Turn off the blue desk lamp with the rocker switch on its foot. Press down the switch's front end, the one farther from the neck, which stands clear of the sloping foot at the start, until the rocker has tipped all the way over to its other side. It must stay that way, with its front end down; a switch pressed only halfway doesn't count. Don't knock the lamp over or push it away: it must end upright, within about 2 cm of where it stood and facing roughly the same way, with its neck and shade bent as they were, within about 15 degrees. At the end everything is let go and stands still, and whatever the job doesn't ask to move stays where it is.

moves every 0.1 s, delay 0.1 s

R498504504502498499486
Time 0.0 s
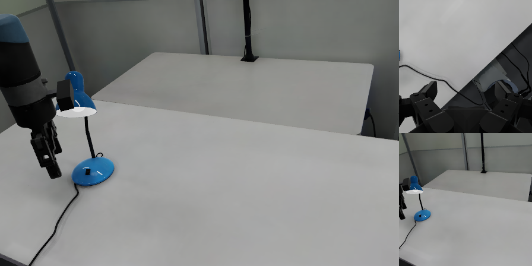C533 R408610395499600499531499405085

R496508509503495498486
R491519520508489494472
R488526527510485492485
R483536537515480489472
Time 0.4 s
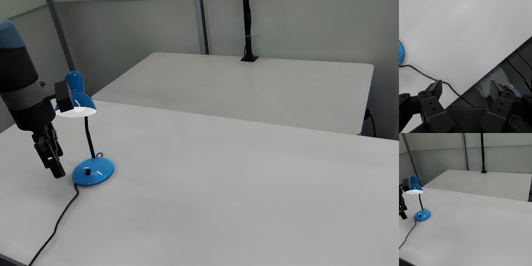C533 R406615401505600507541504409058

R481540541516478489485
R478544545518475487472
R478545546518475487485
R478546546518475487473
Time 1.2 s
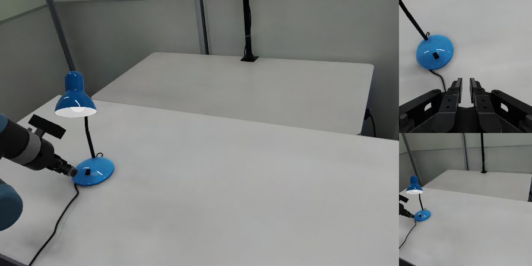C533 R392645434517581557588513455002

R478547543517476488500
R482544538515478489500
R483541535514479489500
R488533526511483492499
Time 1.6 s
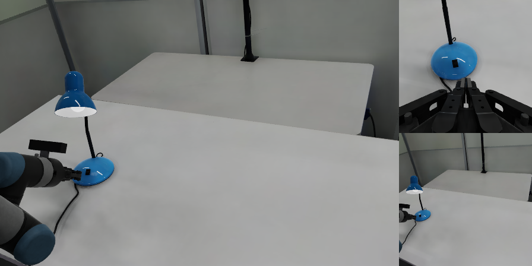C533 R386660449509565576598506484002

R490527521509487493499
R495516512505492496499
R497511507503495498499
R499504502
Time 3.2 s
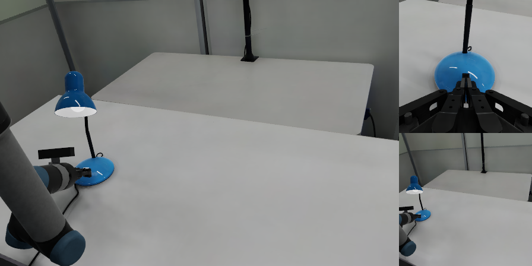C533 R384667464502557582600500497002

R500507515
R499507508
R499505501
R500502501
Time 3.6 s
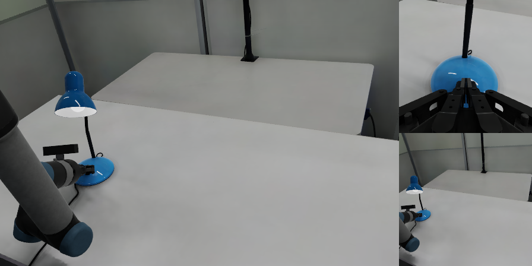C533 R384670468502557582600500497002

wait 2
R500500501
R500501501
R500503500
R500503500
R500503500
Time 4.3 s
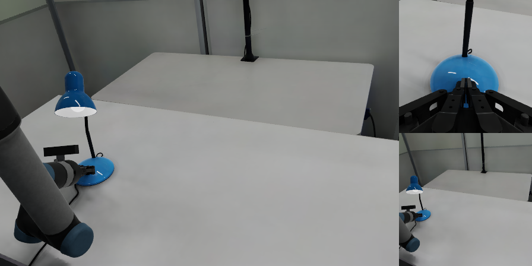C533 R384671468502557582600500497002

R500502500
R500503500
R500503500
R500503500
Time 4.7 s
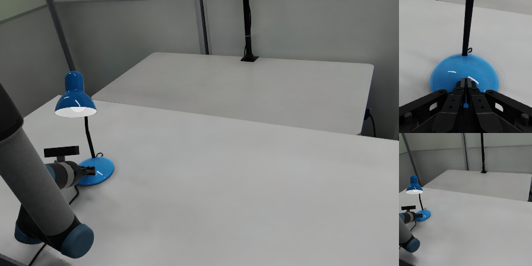C533 R384671468502557582600500497002

R500500500
hold
hold
hold
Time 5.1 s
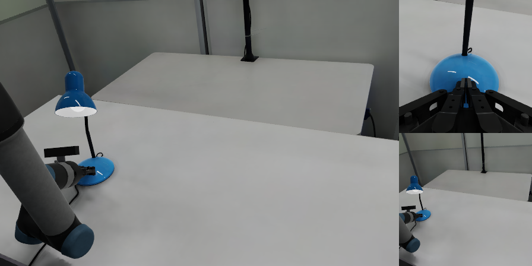C533 R384671468502557582600500497002

hold
R500496499
R500491498
R500486491500500500520
R500483484501500500520
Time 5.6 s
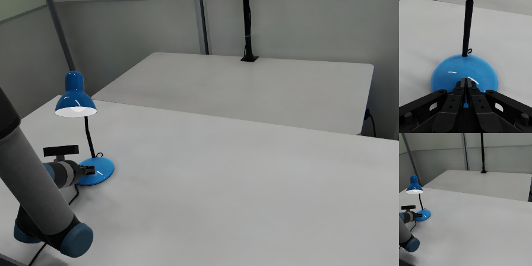C533 R384669468502558582600500497002

R500485477501500500540
R501488475501500500529
R501493475500500499540
R501494475500500499533
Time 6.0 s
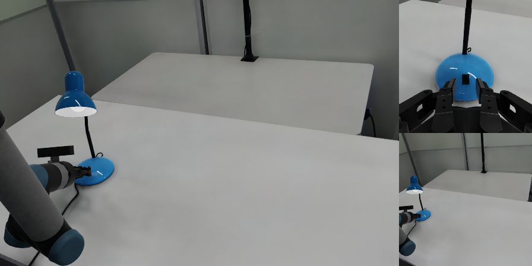C533 R384665459502557582600500497043

R500496482500500499540
R500497488501500500529
R500498496501500500521
R500498498501500500508
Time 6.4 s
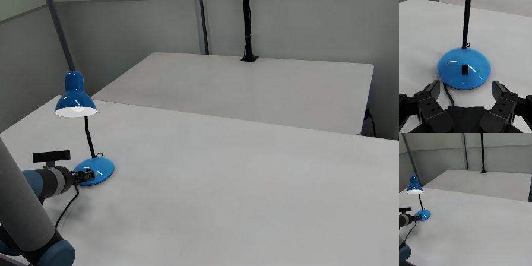C533 R384665454502557582600500497085

hold
hold
hold
hold
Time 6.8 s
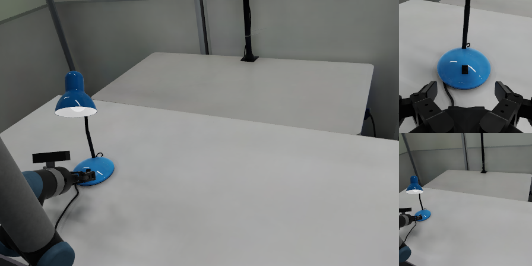C533 R384665454502557582600500497085

hold
hold
hold
hold
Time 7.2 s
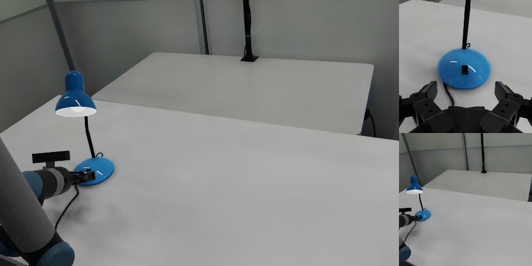C533 R384664454502557582600500497085

hold
hold
hold
hold
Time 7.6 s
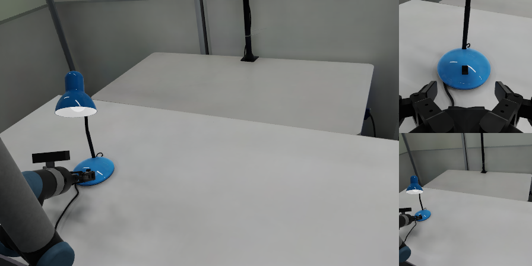C533 R384664454502557582600500497085

done
